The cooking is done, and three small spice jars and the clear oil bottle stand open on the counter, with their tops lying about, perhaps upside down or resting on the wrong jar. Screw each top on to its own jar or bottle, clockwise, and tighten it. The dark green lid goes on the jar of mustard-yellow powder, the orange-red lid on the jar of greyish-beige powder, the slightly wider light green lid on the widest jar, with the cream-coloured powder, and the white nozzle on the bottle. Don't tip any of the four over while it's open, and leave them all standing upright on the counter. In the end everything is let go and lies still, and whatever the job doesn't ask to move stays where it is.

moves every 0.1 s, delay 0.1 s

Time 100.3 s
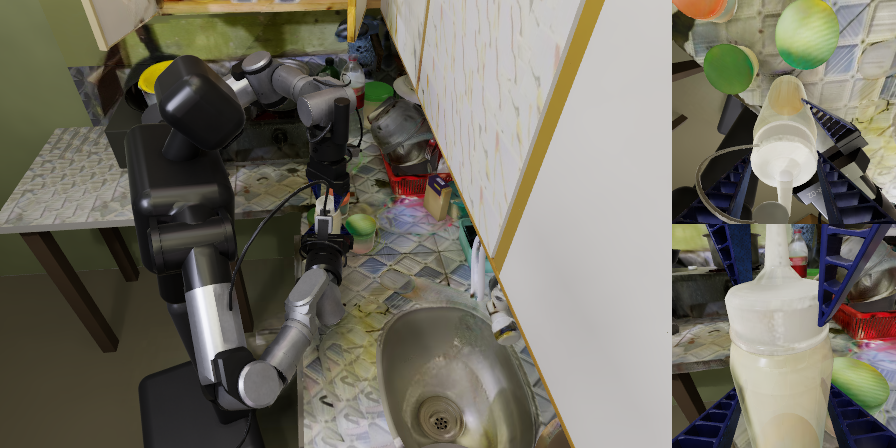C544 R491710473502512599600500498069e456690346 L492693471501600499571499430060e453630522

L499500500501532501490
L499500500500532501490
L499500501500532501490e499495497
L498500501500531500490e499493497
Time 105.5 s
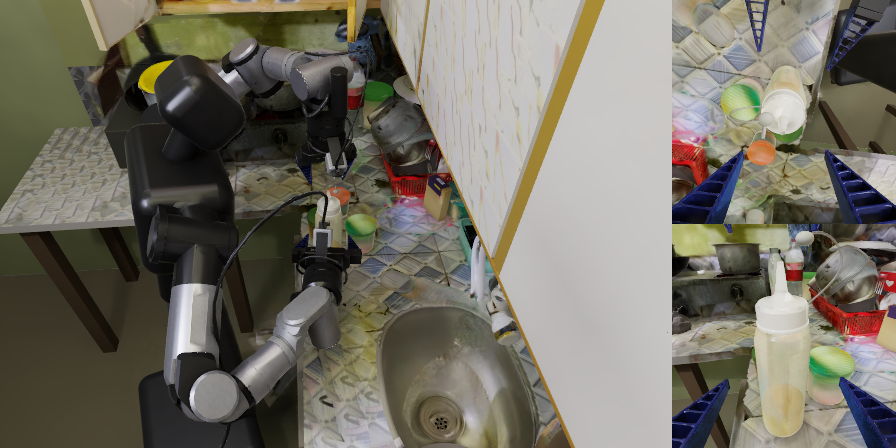C544 R492702454503512599600500497103e442683338 L491674471500600500403500477079e449618514

R497498497 L500496498
R498498497 L499496498
R498498497 L499495499
R498499498 L500496499
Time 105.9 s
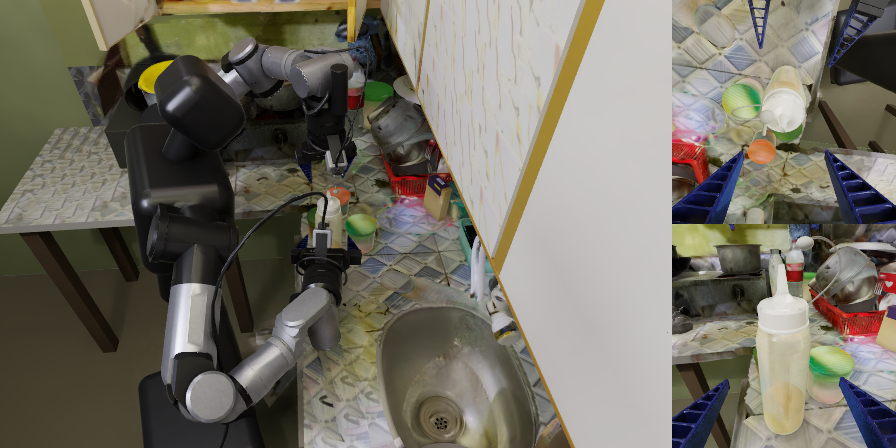C544 R491701453503512599600500497103e441682337 L491672471500600500403500477079e449618513

R498499499 L500498499500500500524
R498499500 L499499499500500501524
R498500501 L499499499500500501515
R497500501
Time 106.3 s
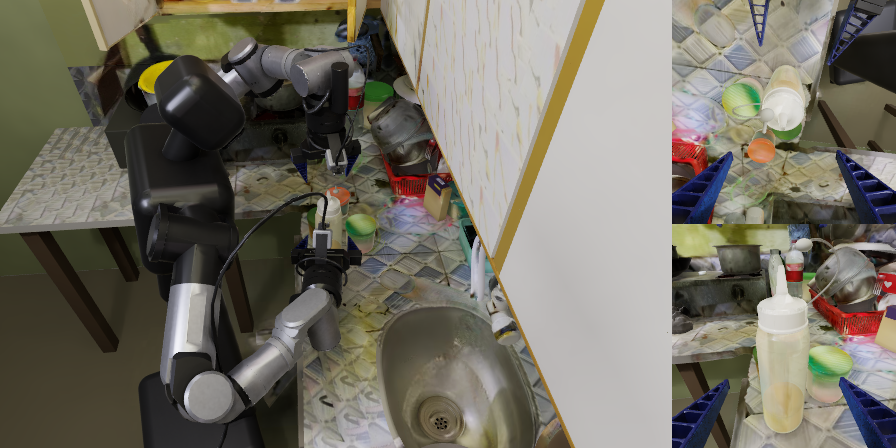C544 R492701452503512599600500497103e441682337 L491671471500600500403500476101e449618513

R497500501
R497500501
R497500501
R498500501
R498500500
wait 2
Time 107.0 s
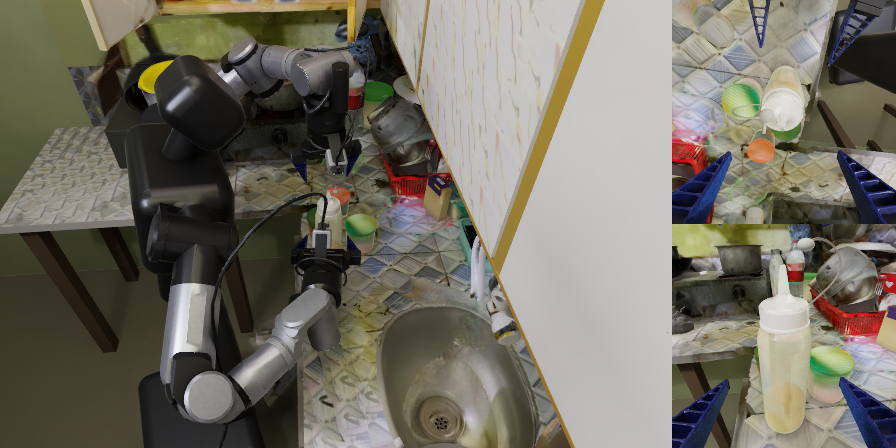C544 R491701453502512599600500498103e441682337 L491671471500600500403500476102e449618512

hold
hold
hold
hold
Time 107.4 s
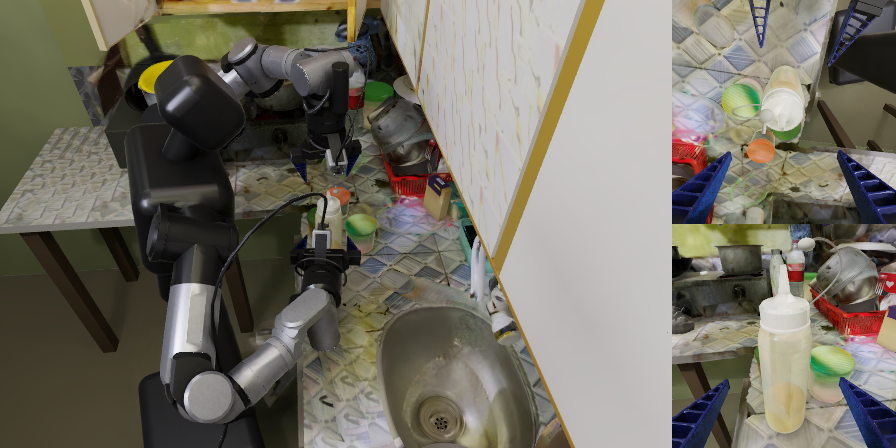C544 R491701453502512599600500498103e441682337 L491671471500600500403500477102e449618512

hold
hold
hold
hold
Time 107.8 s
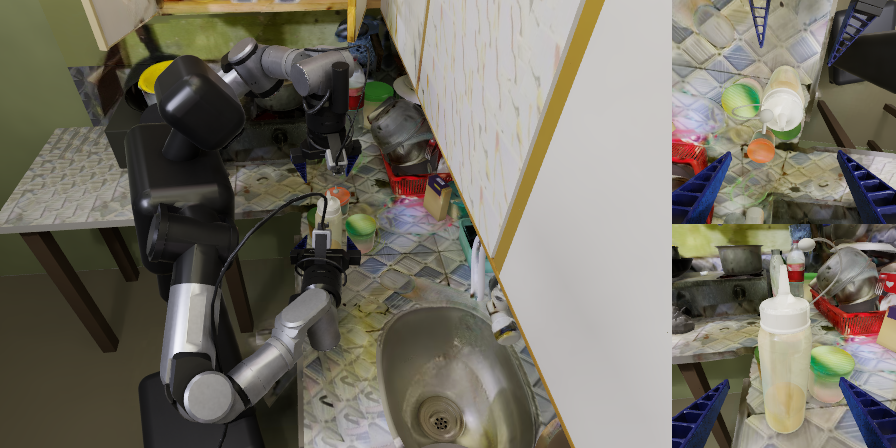C544 R491701453502512599600500498103e441682337 L491671471500600500403500477102e449618512

hold
hold
hold
hold
